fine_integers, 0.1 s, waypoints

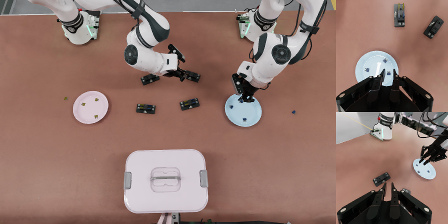R 339 84 134, -24 59 -77, 82 55 17, 18. L 434 356 80, 0 -12 -99, -97 -23 3, 28. Camera 869 28 1034, -35 -3 -94, -1 100 -2
33941,8443,13371,-11344,-22895,-6180,1820,43448,35632,7974,23892,-18893,1047,2834

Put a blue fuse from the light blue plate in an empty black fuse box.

32598,9189,14355,-10788,-23722,-7000,1800,43361,37362,5887,24169,-19329,736,2781
